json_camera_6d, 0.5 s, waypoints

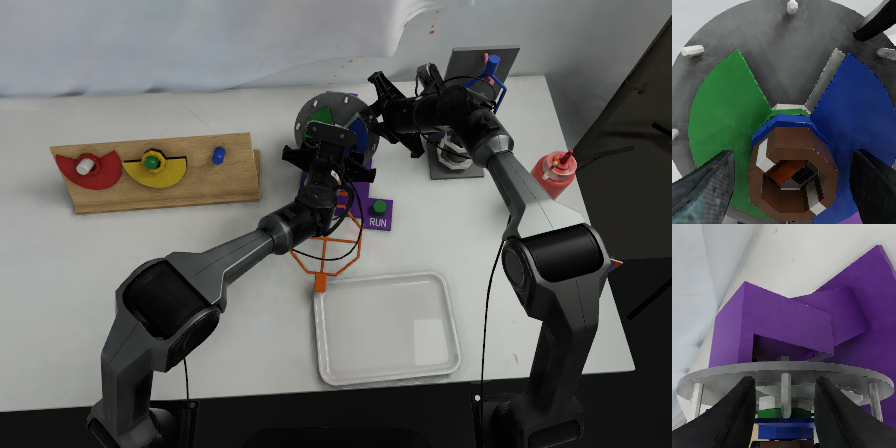R 70 -195 844, -53 -14 84, 52 73 44, 31. L -3 -145 853, 13 -57 81, 97 25 2, 61. Camera 871, -1 -42 -91
{"right": {"position": [0.070, -0.195, 0.844], "rotation": [0.673, -0.668, 0.317, 0.517, 0.731, 0.444], "gripper": 0.031}, "left": {"position": [-0.003, -0.145, 0.853], "rotation": [0.217, -0.783, -0.583, 0.968, 0.250, 0.024], "gripper": 0.061}}

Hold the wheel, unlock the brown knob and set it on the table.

{"right": {"position": [0.070, -0.196, 0.844], "rotation": [0.674, -0.671, 0.308, 0.522, 0.728, 0.445], "gripper": 0.000}, "left": {"position": [-0.004, -0.146, 0.853], "rotation": [0.384, -0.729, -0.567, 0.915, 0.385, 0.124], "gripper": 0.028}}
